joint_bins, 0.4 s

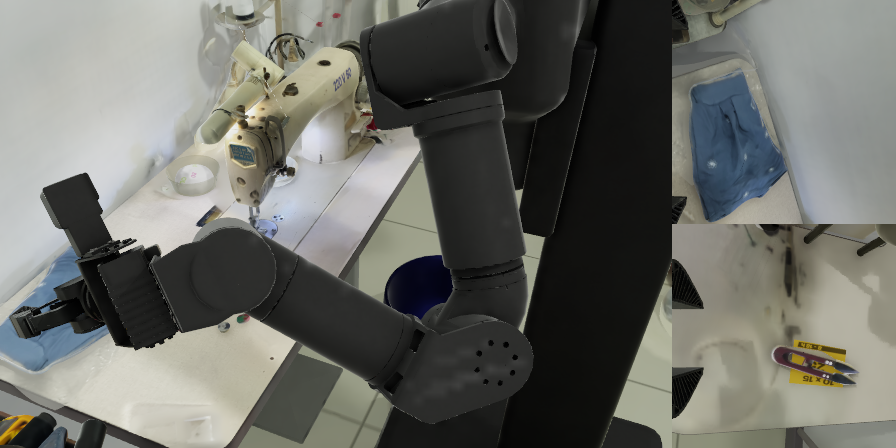R joints 64 -46 -53 -115 -47 49 24, 232 -581 80, 45 4 -89, 8 -100 -1, 43. L joints 20 23 44 -133 3 54 -64, 382 433 226, 77 -32 -55, -39 -92 -2, 108. Camera -162 866 794, 32 -73 -60, -92 -40 0

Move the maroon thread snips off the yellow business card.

80 104 157 153 100 156 92 105 128 128 128 128 128 128 128 255
